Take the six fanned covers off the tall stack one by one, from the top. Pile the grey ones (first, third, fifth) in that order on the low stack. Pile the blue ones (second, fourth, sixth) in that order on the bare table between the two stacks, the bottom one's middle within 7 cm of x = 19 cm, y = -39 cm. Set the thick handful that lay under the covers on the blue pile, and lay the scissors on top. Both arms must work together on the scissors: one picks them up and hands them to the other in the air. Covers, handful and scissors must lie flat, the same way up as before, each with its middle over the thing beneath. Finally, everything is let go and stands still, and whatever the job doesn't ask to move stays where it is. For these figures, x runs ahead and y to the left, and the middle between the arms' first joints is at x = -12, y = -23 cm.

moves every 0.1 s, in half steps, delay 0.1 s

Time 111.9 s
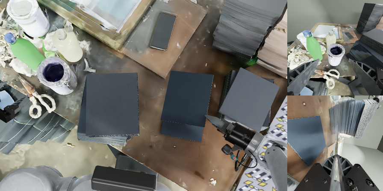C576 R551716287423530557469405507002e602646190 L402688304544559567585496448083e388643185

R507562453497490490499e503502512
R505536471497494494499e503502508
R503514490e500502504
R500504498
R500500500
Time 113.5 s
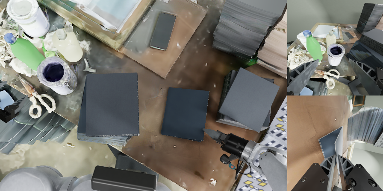C576 R554736279426547548456412518008e605646197 L402688304544559567585496448083e388643185

R500520502485502490500
R498522500485502490500
R498522500485504490500
R502516496489502493500
R505508493494500497500
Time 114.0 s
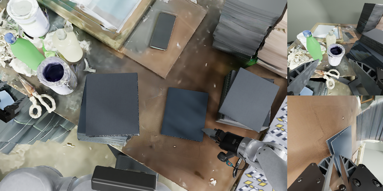C576 R555742279433560543449420531012e605646198 L402688304544559567585496448083e388643185

R505498491500500502500
R503488492505500506500
R477470493510500517510
R452452500515498526510
R435446497518496530513
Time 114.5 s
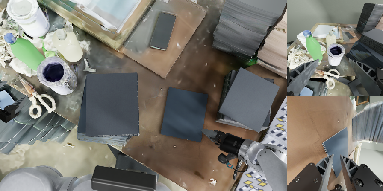C576 R552737277428552545455415527019e604646196 L402688304544559567585496448083e388643185

R429444498520496532509
R421438499518496532514
R415432498516494530511
R411426498515494526516
R409424498513494523511
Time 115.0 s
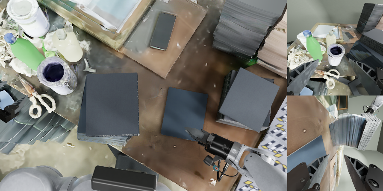C576 R533721278416523549480403511041e605646199 L402688304544559567585496448083e388643185

R409422498508494519515
R409422498508492515511
R409422498508492513516
R409422498508492513511
R419432497505494511512
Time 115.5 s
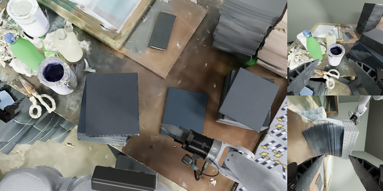C576 R511702278412506546495400503065e606646204 L402688304544559567585496448083e388643185

R433446496505494509507
R461470494503494506500
R485492494
hold
hold
